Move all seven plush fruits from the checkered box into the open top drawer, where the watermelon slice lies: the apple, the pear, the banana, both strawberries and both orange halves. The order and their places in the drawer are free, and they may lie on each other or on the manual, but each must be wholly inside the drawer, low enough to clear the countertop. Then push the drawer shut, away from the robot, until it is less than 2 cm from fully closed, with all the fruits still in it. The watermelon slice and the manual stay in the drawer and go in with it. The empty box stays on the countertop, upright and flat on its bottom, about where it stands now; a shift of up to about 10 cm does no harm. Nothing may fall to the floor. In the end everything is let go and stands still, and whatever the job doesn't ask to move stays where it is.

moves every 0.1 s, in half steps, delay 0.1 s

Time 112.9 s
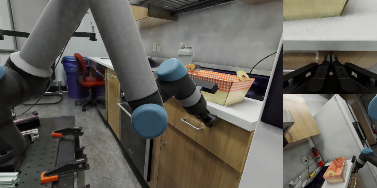C516 R564565388562571533547499412001

R475466486502500499540
R456438478502500499540
R440414469500502500540
R430398463500502500540
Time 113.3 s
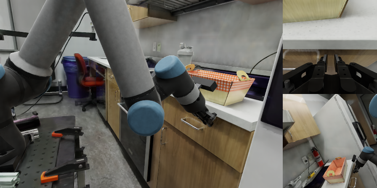C516 R561562387563571533547500412023

R422388460500500500540
R418384458500500500540
R418382458500500500540
R435410467500500500530
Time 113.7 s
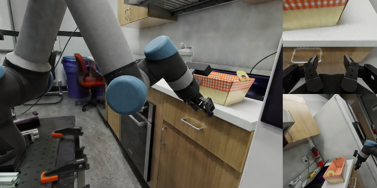C516 R553549382563571533547500411062

R454440477500500500516
R472466486
R485484492
R491492496
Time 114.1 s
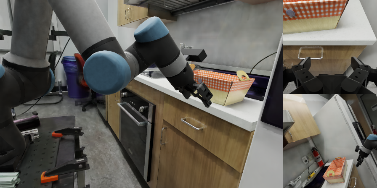C516 R547540379563570533547500411084

R495496498
R495500498
hold
hold
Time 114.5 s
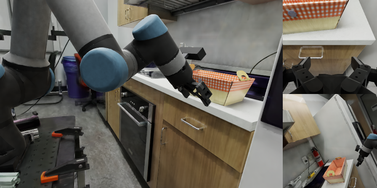C516 R546539379563570533547500412085

hold
hold
hold
hold
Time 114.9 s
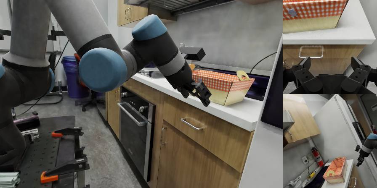C516 R546539379563571533547500411085

hold
hold
hold
hold
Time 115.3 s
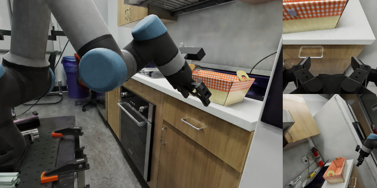C516 R546539379563570533547500411085

hold
hold
hold
hold
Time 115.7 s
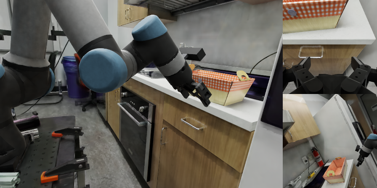C516 R546540379563571533547500411085

hold
hold
hold
hold
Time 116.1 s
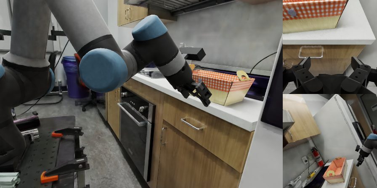C516 R546540379563571533547500411085

done
